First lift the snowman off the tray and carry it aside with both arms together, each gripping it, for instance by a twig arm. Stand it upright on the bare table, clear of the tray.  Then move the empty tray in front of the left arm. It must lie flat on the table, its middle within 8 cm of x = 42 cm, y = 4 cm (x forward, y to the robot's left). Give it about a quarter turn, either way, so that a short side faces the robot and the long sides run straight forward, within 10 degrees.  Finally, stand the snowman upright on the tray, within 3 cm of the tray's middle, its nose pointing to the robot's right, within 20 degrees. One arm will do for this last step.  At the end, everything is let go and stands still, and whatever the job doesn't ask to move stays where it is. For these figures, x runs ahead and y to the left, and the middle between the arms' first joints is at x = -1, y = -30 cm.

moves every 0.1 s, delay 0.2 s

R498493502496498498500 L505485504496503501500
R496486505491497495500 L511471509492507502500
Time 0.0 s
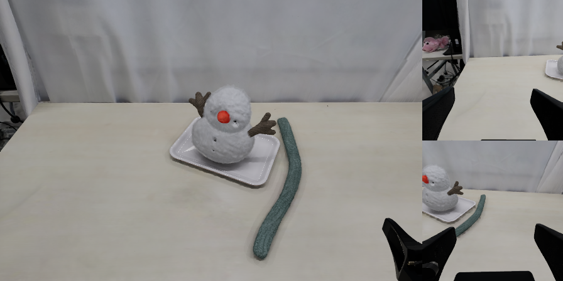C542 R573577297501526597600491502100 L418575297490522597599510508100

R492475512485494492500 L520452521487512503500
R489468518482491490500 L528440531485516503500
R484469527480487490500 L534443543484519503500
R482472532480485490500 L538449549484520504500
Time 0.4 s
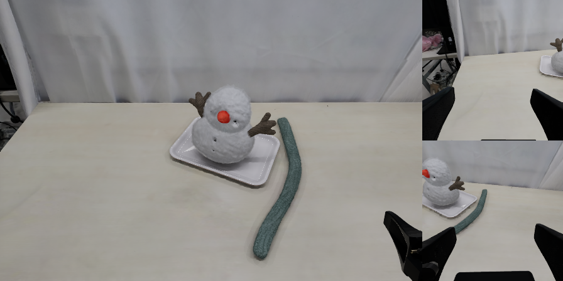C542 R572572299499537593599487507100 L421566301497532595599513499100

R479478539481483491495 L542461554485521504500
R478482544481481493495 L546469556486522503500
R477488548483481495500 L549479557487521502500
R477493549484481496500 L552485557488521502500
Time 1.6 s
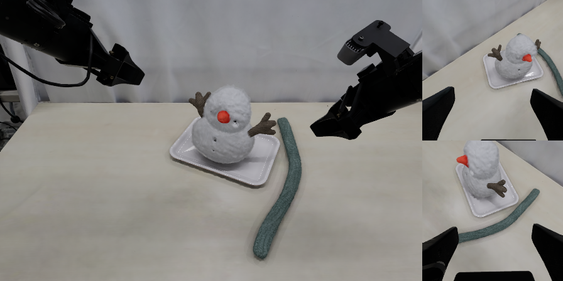C542 R550567344462580547569491571091 L468552356546568557573507432100

R480526538496482505500 L561531527495521498500
R480528536497482506500 L560534524496521497500
R484525529498485506500 L552530516497518497500
R487521523499487506500 L543525510497515497500
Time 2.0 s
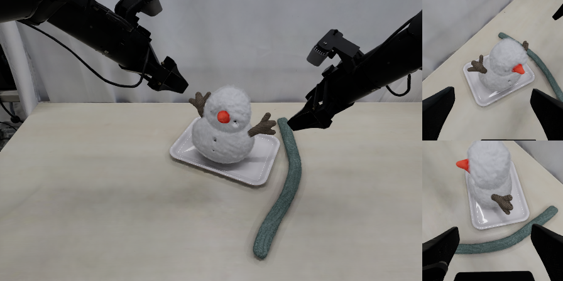C542 R545575356451580535556497583091 L484562366556571543559502419100

R492511513499492504500 L528512504499509498500
R496504506500496503500 L516502500500505498500
R499499502 L509496498500503498500
R500498501 L507494498
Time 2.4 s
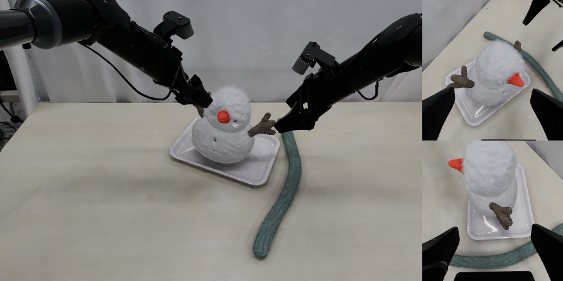C542 R541582364444578528545501589091 L495572370562571533548499412100

R501498501 L506495498
L506496498
L505497498
L504499498
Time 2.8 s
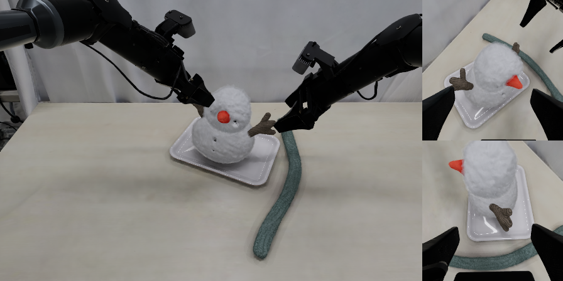C542 R541582364443578527545501590091 L495571370563570533547498412100

L502499499
hold
hold
hold
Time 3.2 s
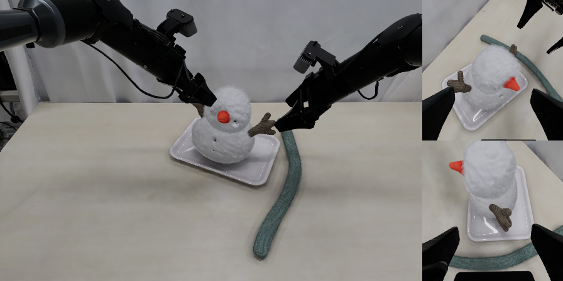C542 R541582364443577527544501590091 L497571370564570532546498411100

hold
R497507501 L507507502
R494515503500499499500 L514514504
R489524506 L525523507
R485531507500499499500 L531529512
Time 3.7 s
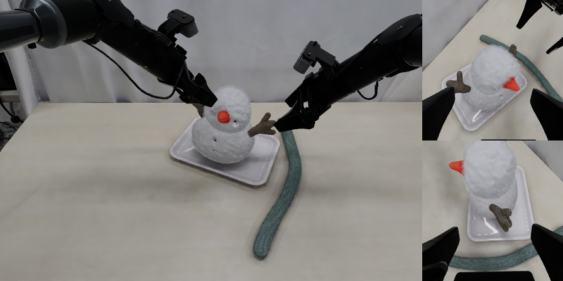C542 R541582364442577527544502590091 L498572369564570531545498411100

R483531507 L531528515502499500500
R483528506 L528527516
R486522505 L521520515
R487517504 L516515514
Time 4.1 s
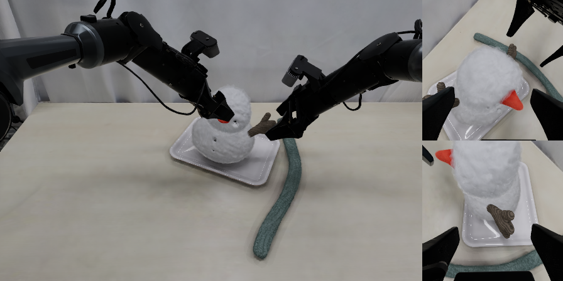C542 R537592367442577526543502590091 L509583372565571529543497410100

R489514503 L510511511
R491512502 L508509510
R493508501 L504505507
R496505500 L501501506
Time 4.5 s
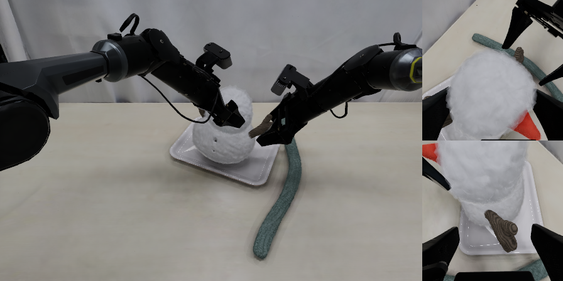C542 R534596368442577526543502590091 L513588374565570529544498410100

R497503500 L500499505
R497502499 L499498505
R497502499 L499498504
R497502499 L499499504
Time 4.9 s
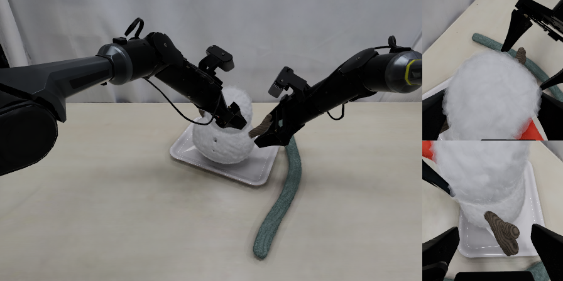C542 R533597368442577526543502590091 L514589375565570529544498410100

R498502499 L499499503
R499502499 L499499502
L499499502
hold
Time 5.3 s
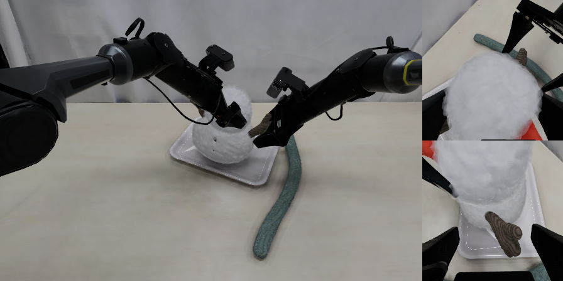C542 R533597368443578526543501590091 L514589376564570531545498411100

hold
hold
hold
R500500500500499500460 L500499500500500500460
R500500500500500500460 L500499500500500500460
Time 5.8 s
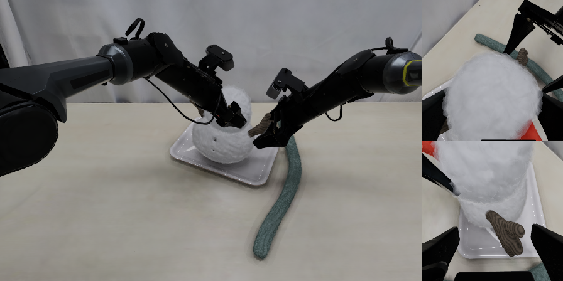C542 R533597368443578526543501590091 L514589376564570531545499411100

R500500500500500500460 L500499500499500500460
R500500500500500500460 L500499500499500500460
R500500500500500500460 L500499499500500500460
R500500500500500500473 L500500499500501500460
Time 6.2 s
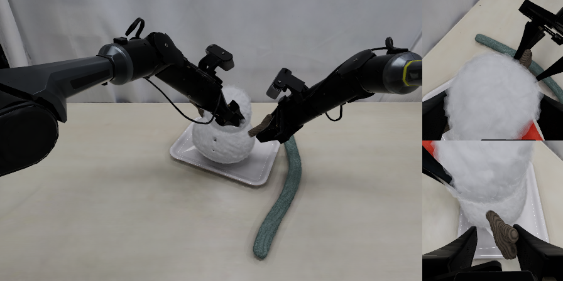C542 R533597368443578526543501590036 L514589376564570532545499411094

R501500501500500500486
R501500501500500500487 L500500498
R501500501500500500487
R500500501500500500488
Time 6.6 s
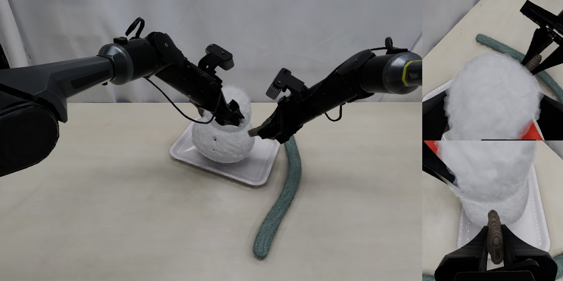C542 R532597368443578526543502590014 L514589377563570532546499411093

R500492500 L500493498
R500485501 L500486498
R500475501 L500475499
R501466502 L501466500
R501472501 L501472500
R501481501 L501482499
R501491501 L502492499
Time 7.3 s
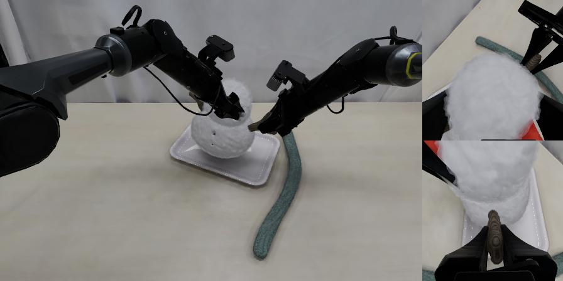C542 R532592368442578524542503591013 L514583377563571531544499410093

R501493501 L502494499
R501493501 L502493499
R501493502 L502494499
R501494502 L502494499
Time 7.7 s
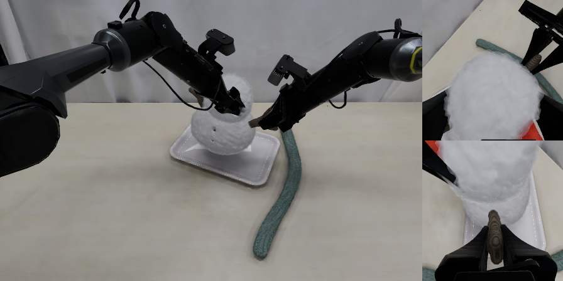C542 R532590368442578524542503591013 L513581377563571531545499411093

R501495501 L501495499
R500496501 L501496499
R500497501 L501497499
R500498501 L501498499
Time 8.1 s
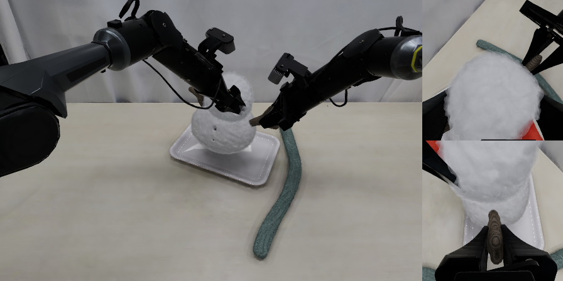C542 R532589368442578525542502591013 L514581377563571531545498411093

L501499499
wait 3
R497500488 L497500487
R493500476 L494501475500499500490
R489502460500499500490 L489503458
R486504451 L486505449
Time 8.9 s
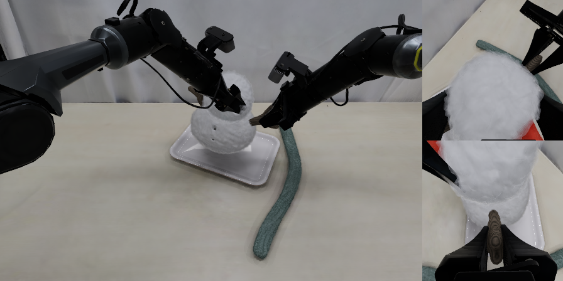C542 R531588364442578524542502591013 L513579373563571531546498411093

R484505446 L485506444501499499490
R484505445501500501490 L484505442
R484505445 L484505442501498500490
R484505444501500500490 L484505441
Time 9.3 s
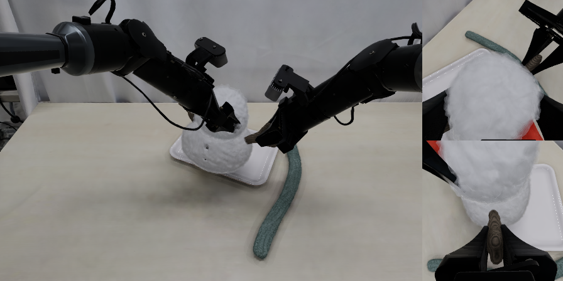C542 R527588348442578523540503592013 L508579357563571532546498411093

R485505444 L484506441
R485505444501500500490 L484506440500499500490
R485505446 L485506442
R486505447 L485506444499498500490
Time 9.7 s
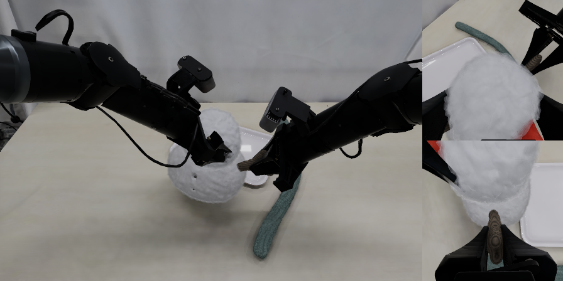C542 R521588329442578523539501592013 L503579337563570534548500412093

R488508455499501500490 L487509452
R490512462 L489512459
R494518475 L493519472
R497523485 L496523482
